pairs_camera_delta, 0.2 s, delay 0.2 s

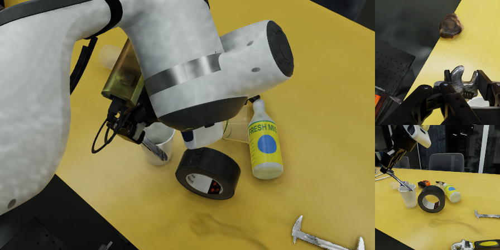R -122 -17 701, -68 20 71, 26 -84 48, 39. Camera 796, 0 -56 -83

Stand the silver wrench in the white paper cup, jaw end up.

position x=-2 y=-53 z=-1 rotation rx=+4.7 ry=-9.1 rz=+2.9 grip=-39
